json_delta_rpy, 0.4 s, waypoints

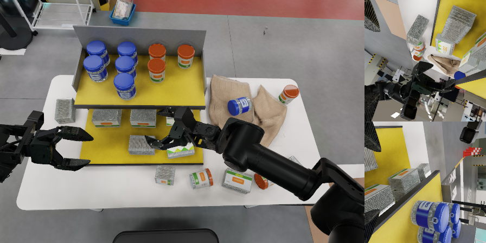R 486 70 160, 39 82 -41, 91 -41 3, 92. L 356 203 237, 0 -95 -31, 41 -29 87, 95. Camera 149 -2 866, 44 -6 -89, -2 -100 6

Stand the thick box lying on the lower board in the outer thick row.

{"right": {"position": {"x": -35.6, "y": -52.7, "z": -88.1}, "rotation": {"roll": -4.3, "pitch": 3.6, "yaw": 22.4}, "grip": 0.98}, "left": {"position": {"x": 0.1, "y": 0.1, "z": 0.1}, "rotation": {"roll": -0.1, "pitch": 0.0, "yaw": 0.0}}}
